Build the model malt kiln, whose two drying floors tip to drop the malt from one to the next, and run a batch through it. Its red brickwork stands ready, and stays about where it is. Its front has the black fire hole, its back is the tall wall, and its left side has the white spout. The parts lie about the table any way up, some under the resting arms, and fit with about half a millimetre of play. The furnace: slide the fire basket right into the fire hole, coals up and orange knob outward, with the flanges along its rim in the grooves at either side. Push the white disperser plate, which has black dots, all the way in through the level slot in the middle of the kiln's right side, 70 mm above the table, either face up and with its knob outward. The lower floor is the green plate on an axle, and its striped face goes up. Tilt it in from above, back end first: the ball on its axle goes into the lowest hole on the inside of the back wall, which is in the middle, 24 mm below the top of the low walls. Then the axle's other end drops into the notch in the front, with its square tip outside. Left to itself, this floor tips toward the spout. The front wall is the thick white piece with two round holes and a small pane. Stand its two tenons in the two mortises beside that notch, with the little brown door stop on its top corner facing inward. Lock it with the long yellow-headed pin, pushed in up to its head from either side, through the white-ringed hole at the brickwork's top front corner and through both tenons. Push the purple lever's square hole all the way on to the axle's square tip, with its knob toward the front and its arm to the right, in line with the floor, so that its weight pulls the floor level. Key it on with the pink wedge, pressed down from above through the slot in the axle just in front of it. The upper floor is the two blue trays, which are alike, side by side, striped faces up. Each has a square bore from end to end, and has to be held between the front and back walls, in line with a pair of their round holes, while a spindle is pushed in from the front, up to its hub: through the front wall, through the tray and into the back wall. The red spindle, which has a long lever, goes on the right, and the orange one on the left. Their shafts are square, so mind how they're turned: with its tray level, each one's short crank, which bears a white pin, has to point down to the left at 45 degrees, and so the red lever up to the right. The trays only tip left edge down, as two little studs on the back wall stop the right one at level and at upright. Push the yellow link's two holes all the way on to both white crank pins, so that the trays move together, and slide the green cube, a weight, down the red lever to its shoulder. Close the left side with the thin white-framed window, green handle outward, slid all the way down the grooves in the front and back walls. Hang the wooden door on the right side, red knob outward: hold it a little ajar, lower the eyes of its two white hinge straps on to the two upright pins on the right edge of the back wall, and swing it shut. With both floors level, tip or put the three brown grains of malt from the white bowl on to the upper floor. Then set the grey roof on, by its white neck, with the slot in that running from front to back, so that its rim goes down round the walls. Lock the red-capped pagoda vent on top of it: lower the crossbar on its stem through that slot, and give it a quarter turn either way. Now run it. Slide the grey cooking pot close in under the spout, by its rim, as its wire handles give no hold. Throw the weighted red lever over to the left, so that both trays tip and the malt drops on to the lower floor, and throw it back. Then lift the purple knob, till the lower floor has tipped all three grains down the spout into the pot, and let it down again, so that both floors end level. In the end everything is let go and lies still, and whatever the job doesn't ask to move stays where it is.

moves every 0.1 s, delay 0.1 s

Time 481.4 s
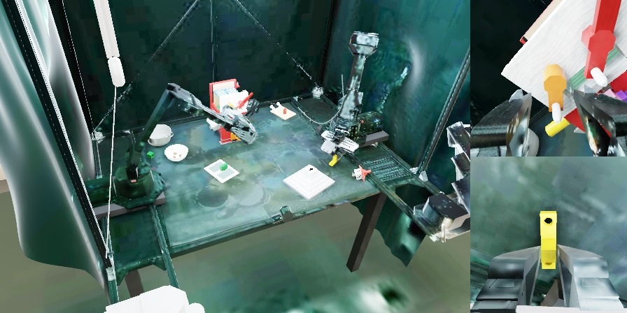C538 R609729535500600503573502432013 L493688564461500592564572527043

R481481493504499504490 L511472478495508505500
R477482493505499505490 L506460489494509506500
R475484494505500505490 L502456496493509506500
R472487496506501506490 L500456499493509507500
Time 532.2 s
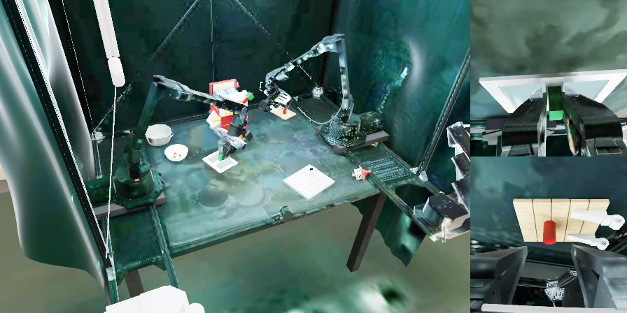C538 R564722631538587532563501422044 L486712520468588465562492422012

L480436495499505484490
L479439496500505482490
L478443498501505481490
L485455509504503480490
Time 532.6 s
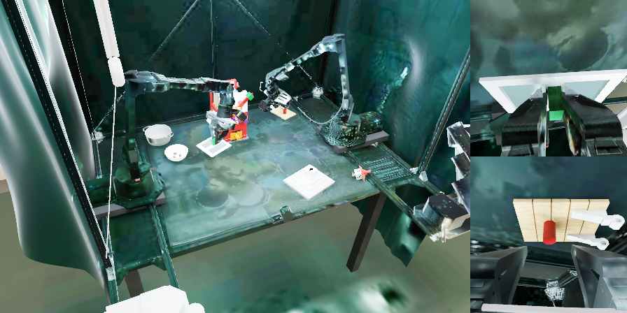C538 R564722631538587532563501422044 L479692518485593467553479418012

L492466518506501479490
L498475528508500479490
L500477533509499479490
L500478536510498480490
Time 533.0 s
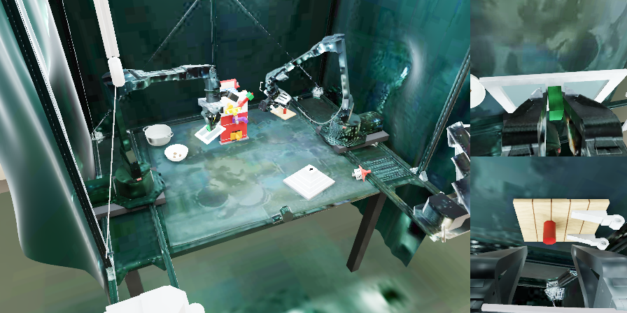C538 R564722631538587532563501422044 L477682526507596475545474415012

L499477537512498481490
L498475538514498482490
L496474538514498483490
L493472538516498484490
